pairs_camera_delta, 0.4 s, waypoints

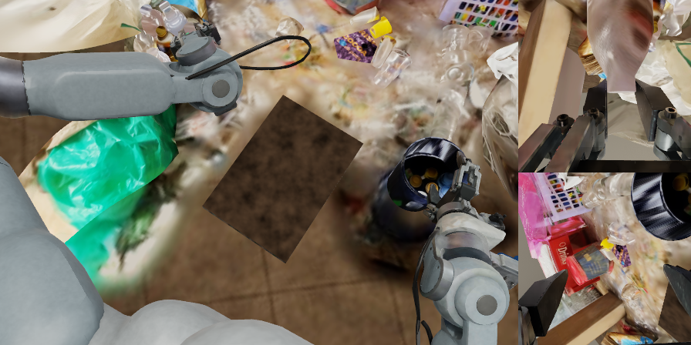R 347 -4 866, 21 -57 80, -34 72 60, 84. L -140 -290 939, -23 -52 83, -91 42 2, 22. Camera 1189, 0 -29 -96

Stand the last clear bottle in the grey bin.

R: rotation rx=+0.1 ry=+0.0 rz=+0.0 grip=+1 | L: position x=-42 y=-34 z=+36 rotation rx=+4.3 ry=-4.8 rz=+2.8 grip=-22
